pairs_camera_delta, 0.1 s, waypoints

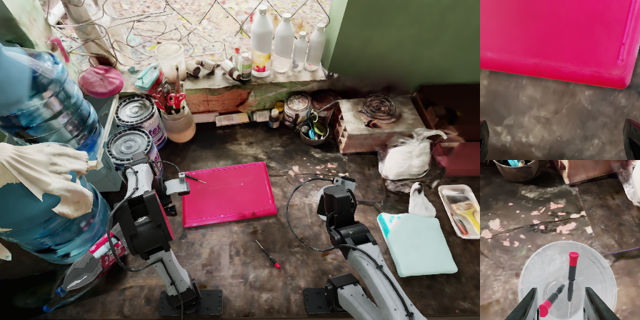R 310 119 875, 29 -31 91, 95 22 -23, 32. L -252 155 996, 26 50 83, 30 77 -56, 98. Camera 984, -3 -57 -82

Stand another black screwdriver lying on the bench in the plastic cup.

R: position x=-66 y=+69 z=-5 rotation rx=-7.3 ry=-10.6 rz=-15.5 grip=+1 | L: position x=-6 y=+24 z=+54 rotation rx=+1.0 ry=+3.8 rz=+8.1
